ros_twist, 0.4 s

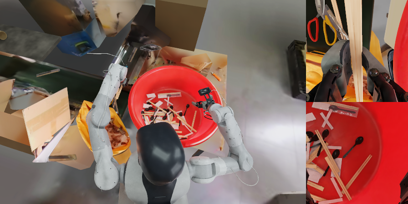R 453 -343 284, 77 20 -60, 26 -96 1, 126. L 622 212 267, 27 6 -96, -28 -95 -14, 12. Camera -103 20 1257, 50 -3 -87, -6 -100 0

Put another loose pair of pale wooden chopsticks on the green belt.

right_twist: {linear: {x: 0.000, y: 0.000, z: 0.000}, angular: {x: 0.00, y: 0.00, z: 0.00}}
right_gripper: {position: 0.126}
left_twist: {linear: {x: 0.041, y: 0.069, z: -0.087}, angular: {x: 0.05, y: -0.05, z: 0.07}}
left_gripper: {position: 0.000}
